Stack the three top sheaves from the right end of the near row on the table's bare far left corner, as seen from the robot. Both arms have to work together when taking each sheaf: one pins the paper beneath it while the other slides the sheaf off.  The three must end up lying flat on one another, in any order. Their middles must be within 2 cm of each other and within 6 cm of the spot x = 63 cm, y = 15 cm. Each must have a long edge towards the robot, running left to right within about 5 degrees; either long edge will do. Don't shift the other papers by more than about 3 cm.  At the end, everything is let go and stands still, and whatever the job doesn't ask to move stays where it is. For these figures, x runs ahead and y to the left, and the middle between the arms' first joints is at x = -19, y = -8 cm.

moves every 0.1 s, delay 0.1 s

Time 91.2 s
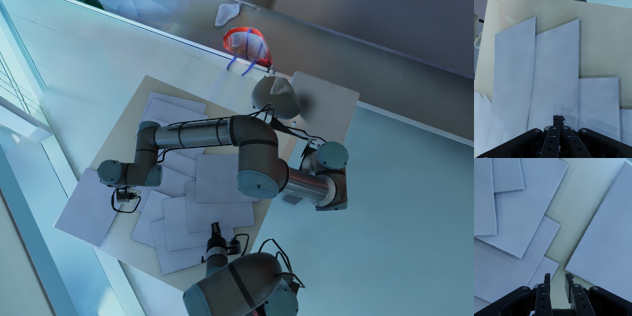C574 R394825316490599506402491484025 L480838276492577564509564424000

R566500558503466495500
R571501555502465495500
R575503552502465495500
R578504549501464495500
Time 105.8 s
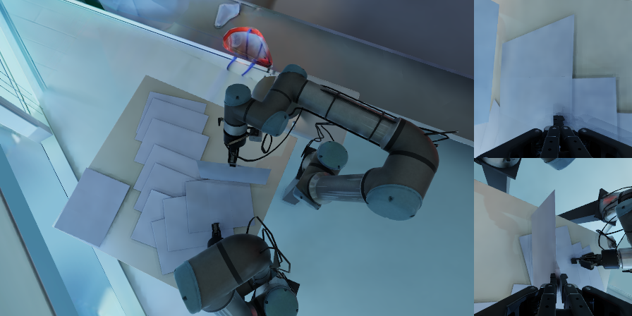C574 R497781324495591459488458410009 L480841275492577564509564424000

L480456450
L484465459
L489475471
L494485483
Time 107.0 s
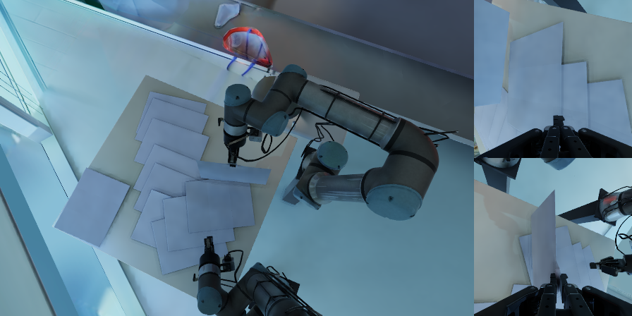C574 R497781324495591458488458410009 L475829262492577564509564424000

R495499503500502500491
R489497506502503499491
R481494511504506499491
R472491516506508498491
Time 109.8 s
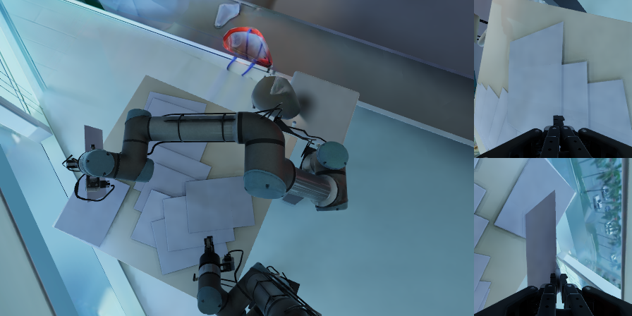C574 R363777321446581522416448486009 L475829262492577564509564424000

R445517443488522523491
R454516446488520521491
R462515450488517519491
R469514456489515517491
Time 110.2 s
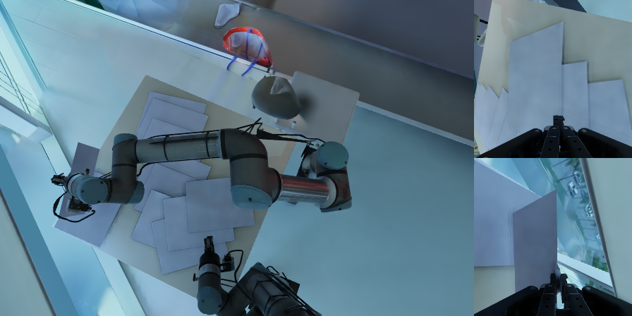C574 R349781308436572526426433507009 L475829262492577564509564424000

R476512462491512514491
R482510470493510511491
R487507478495507508491
R492504486497504506491
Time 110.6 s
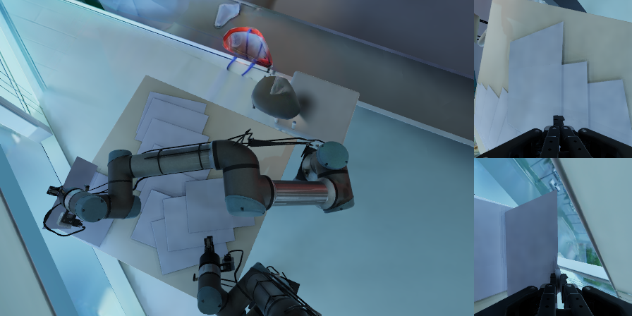C574 R342784297430566528437425521009 L475829262492577564509564424000

R496502492498502503491
R498501495
R499500497
hold
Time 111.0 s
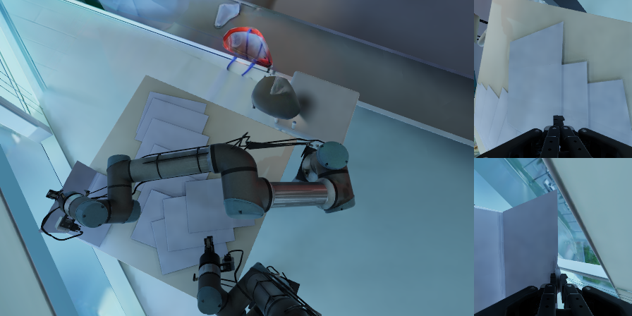C574 R341785296429565528440424523009 L475829262492577564509564424000

hold
hold
R504504498499500499491
R509508497499500497491
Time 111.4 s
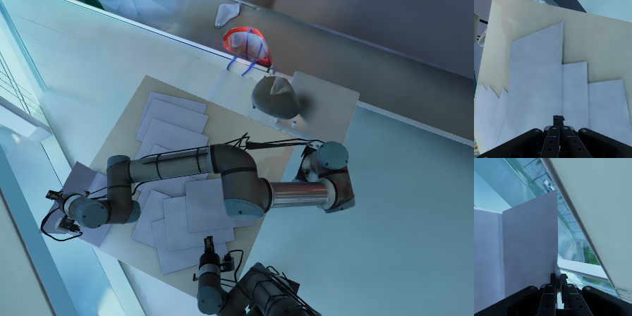C574 R341785295429565528440424524009 L475829262492577564509564424000

R513512496498500496491
R514510495498500495491
R517508494497500494491
R519506493497500493491
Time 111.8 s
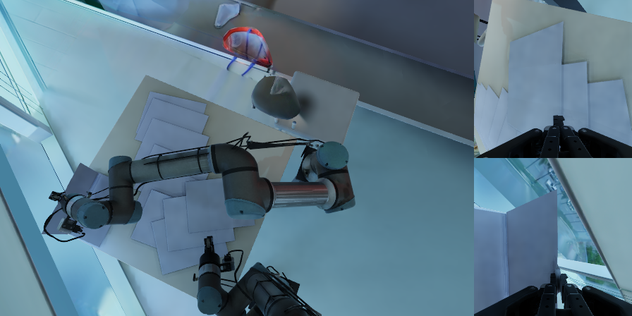C574 R344788294431567528438426525009 L475829262492577564509564424000

R521504492497500492491
R523502491497500491491
R523501491496500491491
R524501491496500490491
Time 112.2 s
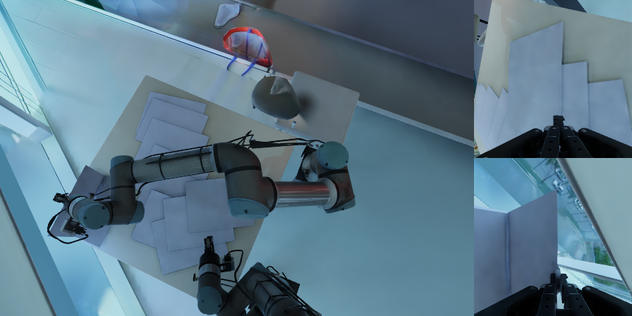C574 R348790293436572526433430526009 L475829262492577564509564424000

R524502491495500489491
R525502491495500489491
R525502491495500488491
R525502491495500488491
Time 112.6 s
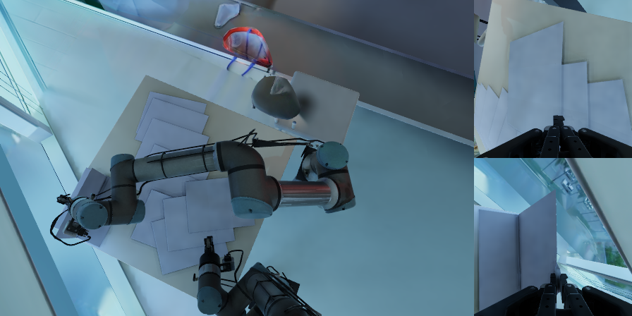C574 R354791290443579523427439529009 L475829262492577564509564424000

R525503491495500488491
R524503491495500488491
R524502490495500488491
R524503490495500487491
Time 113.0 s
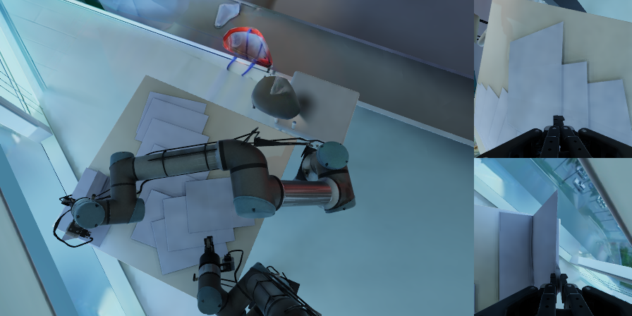C574 R359792288450584520422446531009 L475829262492577564509564424000

R524503491495500487491
R524504491495500488491
R523505492495500488491
R523506492495500488491
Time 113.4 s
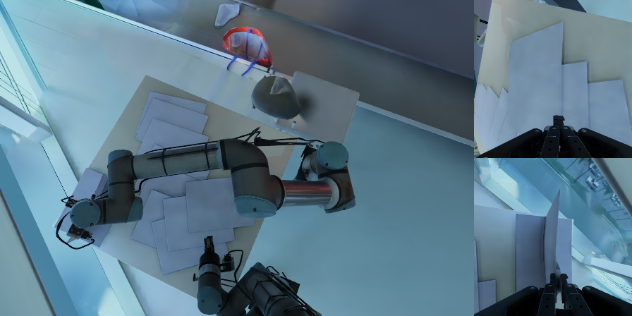C574 R365793286460590517416456533009 L475829262492577564509564424000

R523506492495500489491
R523507492495500489491
R522507492495500490491
R522507493495500490491
